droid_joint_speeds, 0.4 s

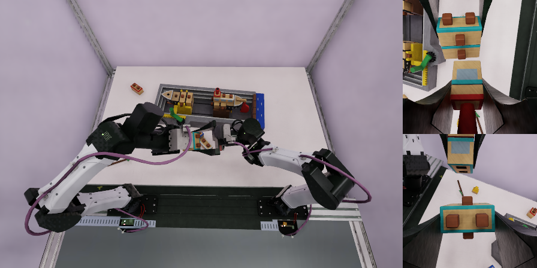R joints 43 81 36 55 -54 -14, 184 48 236, -13 99 9, 92 9 37, 63. L joints -48 59 79 -67 12 42, 155 118 275, 29 -61 -74, -94 -4 -34, 31. Camera -168 6 935, 48 2 -88, 2 -100 -2

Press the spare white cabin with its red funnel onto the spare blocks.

[0.00, 0.00, 0.00, 0.00, 0.00, 0.00, 0.75, -0.04, 0.01, -0.09, 0.12, -0.02, -0.03, 1.00]
